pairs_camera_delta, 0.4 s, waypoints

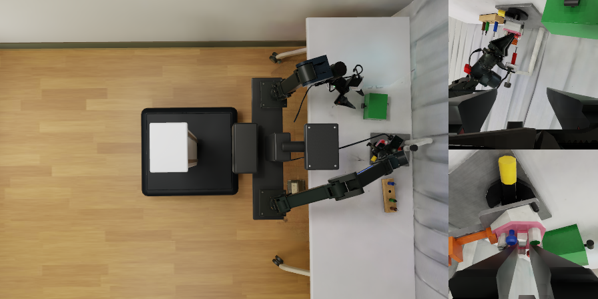R 733 -13 1900, 27 -43 86, -84 -54 -1, 14. L 583 -214 1800, 76 63 17, 57 -77 28, 74. Camera 1983, 2 -2 -100

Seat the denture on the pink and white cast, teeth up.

R: position x=-1 y=+3 z=-32 rotation rx=+0.5 ry=+0.4 rz=+0.1 grip=-1 | L: position x=+0 y=-1 z=+0 rotation rx=+0.2 ry=-0.3 rz=-0.5
